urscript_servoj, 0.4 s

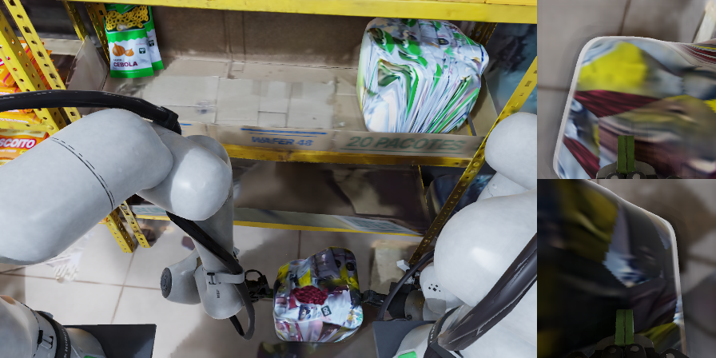R joints -36 97 2 -103 106 133 -134, 258 -296 120, 40 61 -68, -8 -72 -69, 0. L joints -34 97 -4 -91 -142 129 96, 274 -42 116, 15 -72 -68, 26 -63 73, 0. Camera -113 -15 1230, 58 -2 -82, -2 -100 1
servoj([-0.6240, 1.6961, 0.0430, -1.7904, 1.8562, 2.3225, -2.3467]) # right
rq_move(254) # right
servoj([-0.5848, 1.6946, -0.0621, -1.5863, -2.4844, 2.2540, 1.6699]) # left
rq_move(255) # left

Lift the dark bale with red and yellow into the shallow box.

servoj([-0.6261, 1.6560, 0.0534, -1.8517, 1.8581, 2.3077, -2.3682]) # right
servoj([-0.5791, 1.6436, -0.0748, -1.6515, -2.4904, 2.2160, 1.6890]) # left
rq_move(254) # left
